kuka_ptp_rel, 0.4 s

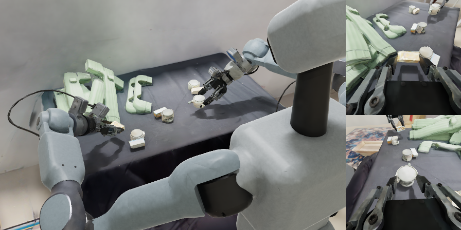R joints 7 45 -44 65 42 -8 -68, 591 -117 55, 8 79 -60, 100 -8 2, 49. L joints 16 -34 10 -75 -32 21 64, 599 234 61, 35 -73 -59, -90 -43 -1, 55. Camera -367 515 900, 69 -37 -62, -47 -88 0

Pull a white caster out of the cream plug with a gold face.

R: PTP_REL {A1 -3.36, A2 0.73, A3 1.32, A4 -3.58, A5 -0.37, A6 3.44, A7 0.16}
R: GRIP(6.5)
L: PTP_REL {A1 2.58, A2 -1.00, A3 0.38, A4 1.78, A5 0.48, A6 -1.61, A7 -2.91}
L: GRIP(14.7)
